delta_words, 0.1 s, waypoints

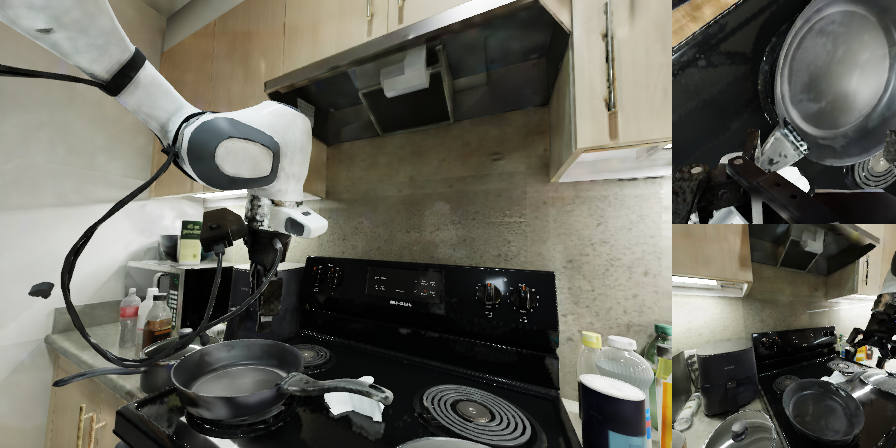R -132 127 488, -15 94 31, -41 -34 85, 88. Camera 326, 0 -8 100, 100 -3 0

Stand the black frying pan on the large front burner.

done
